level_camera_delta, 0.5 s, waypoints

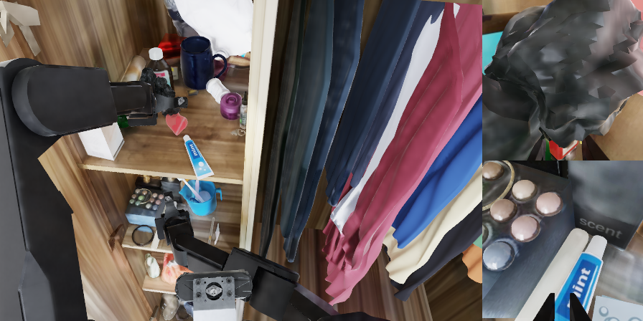R -205 944 589, -34 61 72, 92 9 37, 10. L -231 570 684, -16 69 71, 6 72 -69, 25. Camera 983, 2 75 66, 100 -3 0

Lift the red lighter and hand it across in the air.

R503501501500500500501 L499499499500500500475
